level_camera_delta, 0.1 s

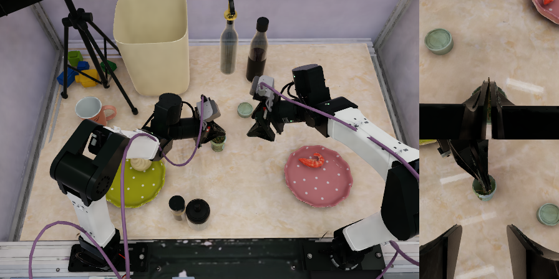R 104 785 473, -84 50 21, 25 1 97, 51. L 25 865 496, 92 28 26, 28 -1 -96, 0. Camera 953, -1 88 48, 100 1 0

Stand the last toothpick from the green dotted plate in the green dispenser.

R500500500500500500501 L500500500500500500513
